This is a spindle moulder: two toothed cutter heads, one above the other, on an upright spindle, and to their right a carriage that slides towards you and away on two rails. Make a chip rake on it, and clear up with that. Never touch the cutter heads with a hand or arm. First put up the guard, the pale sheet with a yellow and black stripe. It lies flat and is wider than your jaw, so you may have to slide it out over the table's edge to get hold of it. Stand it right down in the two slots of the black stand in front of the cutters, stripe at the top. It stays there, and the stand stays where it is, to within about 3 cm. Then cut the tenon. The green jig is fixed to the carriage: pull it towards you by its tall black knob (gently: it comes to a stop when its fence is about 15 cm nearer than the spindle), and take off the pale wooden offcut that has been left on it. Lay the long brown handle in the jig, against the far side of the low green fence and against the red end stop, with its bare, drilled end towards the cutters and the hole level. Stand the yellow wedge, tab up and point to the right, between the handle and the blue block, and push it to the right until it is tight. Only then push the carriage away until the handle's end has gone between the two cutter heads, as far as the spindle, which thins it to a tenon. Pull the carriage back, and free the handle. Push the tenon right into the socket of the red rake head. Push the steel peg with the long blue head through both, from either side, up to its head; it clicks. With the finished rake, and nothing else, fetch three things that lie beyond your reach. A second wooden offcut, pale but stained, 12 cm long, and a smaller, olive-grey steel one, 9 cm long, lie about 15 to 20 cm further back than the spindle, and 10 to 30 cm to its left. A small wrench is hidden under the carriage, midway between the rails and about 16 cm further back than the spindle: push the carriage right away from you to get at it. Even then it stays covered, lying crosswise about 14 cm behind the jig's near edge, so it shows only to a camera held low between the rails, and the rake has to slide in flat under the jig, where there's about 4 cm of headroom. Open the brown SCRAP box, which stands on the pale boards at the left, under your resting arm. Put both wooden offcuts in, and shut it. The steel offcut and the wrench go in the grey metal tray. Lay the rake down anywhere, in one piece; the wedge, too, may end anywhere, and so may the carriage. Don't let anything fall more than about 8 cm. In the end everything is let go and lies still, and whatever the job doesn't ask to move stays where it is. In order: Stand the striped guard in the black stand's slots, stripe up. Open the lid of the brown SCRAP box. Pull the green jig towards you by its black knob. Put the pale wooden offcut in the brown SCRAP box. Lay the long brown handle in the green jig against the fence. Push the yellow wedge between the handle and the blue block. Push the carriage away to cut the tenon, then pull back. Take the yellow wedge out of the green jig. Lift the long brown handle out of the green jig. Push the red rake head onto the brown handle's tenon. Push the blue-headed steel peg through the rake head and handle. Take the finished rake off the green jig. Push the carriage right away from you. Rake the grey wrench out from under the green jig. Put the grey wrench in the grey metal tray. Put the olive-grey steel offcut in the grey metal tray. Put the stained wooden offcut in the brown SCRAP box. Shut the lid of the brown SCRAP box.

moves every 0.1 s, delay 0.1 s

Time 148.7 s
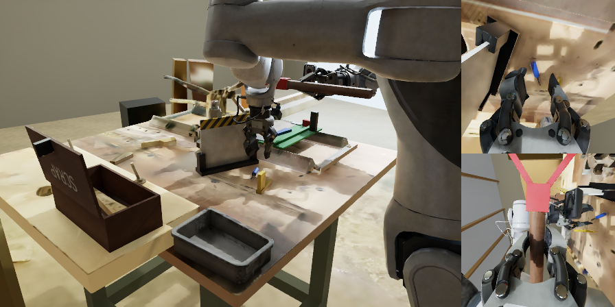C522 R552546511407499465499600500026e675499531 L522593483503600504587499450034e502505409

L498497503
L498497503
L498498503
L499498502
L499498502
L499498502
L498498503
L498498503
L498498503
L499498502
L499498502
L499498502
L499498502
L496508504501500501500
L492517507
L494522504
L496520502
L498518501
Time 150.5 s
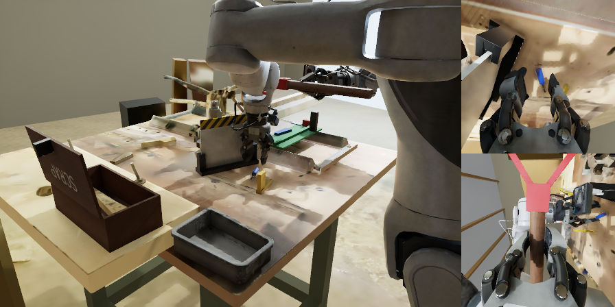C522 R552546511407499465499600500026e675499531 L520601485502600505586500450034e503508411

L499518501
L500511501500499500466
L500503500500499500466
L499499501501500500480
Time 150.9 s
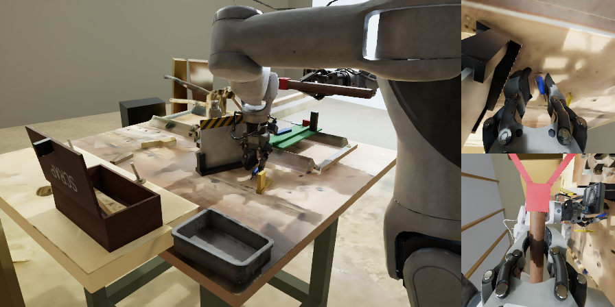C522 R552546511407499465499600500026e675499531 L520605485502600505587500450012e503510412

L499499501501500500489
L499499501500499500489
L499499501500499500489
L500486499
